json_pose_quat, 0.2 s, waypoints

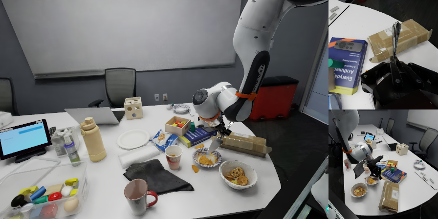R 457 -45 130, 7 -60 -79, -100 -3 -7, 7. Camera 18 590 630, 77 -48 -42, -56 -83 -7
{"arm": {"position": [0.457, -0.045, 0.130], "rotation": [0.201, 0.672, -0.667, 0.251], "gripper": 0.007}}

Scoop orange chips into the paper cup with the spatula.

{"arm": {"position": [0.462, -0.052, 0.112], "rotation": [0.192, 0.666, -0.676, 0.249], "gripper": 0.000}}
